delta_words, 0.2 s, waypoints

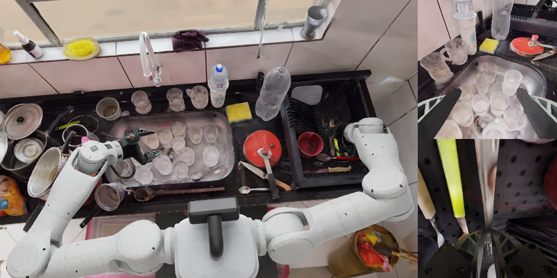R 508 1150 467, -18 89 41, -98 -16 -9, 9. L -214 998 372, 69 57 44, 54 0 -84, 82. Camera 1182, -1 94 35, 100 1 0

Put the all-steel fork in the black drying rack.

R right 2 away 1 tipaway 0 open 9 L right 0 close 1
